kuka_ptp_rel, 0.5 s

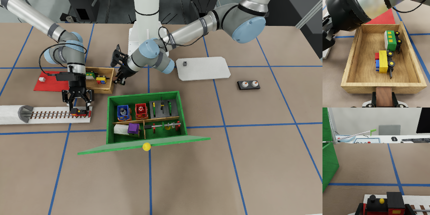R joints 18 -85 92 -39 43 72, 502 -350 41, 87 -1 -50, -1 -100 0, 75. L joints -18 -144 -62 -149 -110 5, 321 -185 37, -5 -64 -76, -100 7 0, 27. Camera 804 7 707, -41 7 -91, 6 100 5

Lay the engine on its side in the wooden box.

R: PTP_REL {A1 0.23, A2 -0.56, A3 1.42, A4 -0.69, A5 0.22, A6 -0.18}
R: GRIP(22.1)
L: GRIP(0.0)
